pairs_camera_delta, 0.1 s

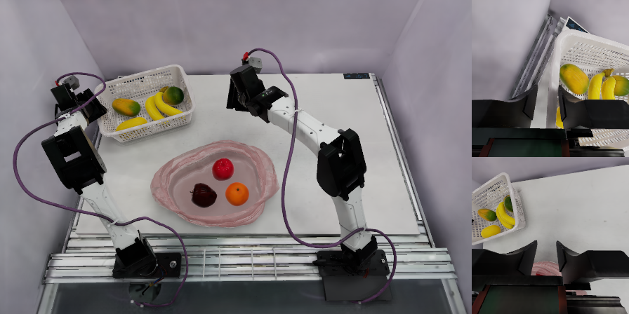R 5 -184 999, -21 -36 91, 97 6 25, 44. L -514 -169 1135, -13 -36 92, 87 -49 -7, 44. Camera 958, -3 -51 -86

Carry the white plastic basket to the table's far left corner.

R: position x=+0 y=+2 z=+3 rotation rx=-0.3 ry=+0.1 rz=-0.1 grip=+1 | L: position x=+6 y=-7 z=-4 rotation rx=+1.0 ry=+0.7 rz=+1.4 grip=-1
